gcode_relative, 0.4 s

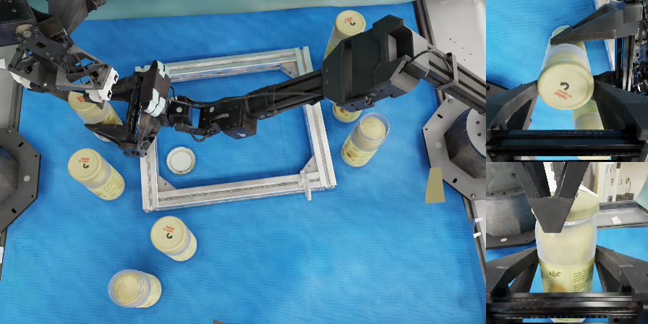R 97 241 92, 15 99 0, 99 -15 -1, 54. L 95 244 147, -1 -1 -100, -28 -96 1, 54. Camera -255 -12 784, 32 -1 -95, -6 -100 -1

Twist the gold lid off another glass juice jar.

T1 G91 G1 X2.5 Y-0.4 Z-2.2 A-0.2 B0.0 C0.1 S40.7
T2 G91 G1 X-0.2 Y-0.6 Z5.2 A0.5 B0.1 C33.4 S40.6
